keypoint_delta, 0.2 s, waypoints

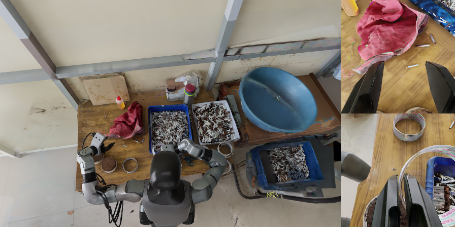R -24 1046 307, -74 65 -19, -24 0 97, 4. L -305 1023 387, 48 57 66, 81 -1 -58, 47. Camera 1166, 2 88 48, 100 -2 0

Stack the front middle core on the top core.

R429500485516516499516516489 L500500501504501494497500501
